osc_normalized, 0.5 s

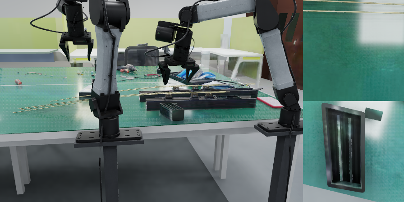R 192 50 155, 26 7 -96, 28 -96 1, 97. L 242 420 243, 29 2 -96, 3 -100 -1, 72. Camera -760 284 344, 95 -14 -27, -14 -99 0

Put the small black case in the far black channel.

[0.000, -0.004, -0.006, -0.005, 0.003, 0.006, -1.00, -0.001, 0.003, 0.000, -0.005, -0.007, 0.007, -0.46]
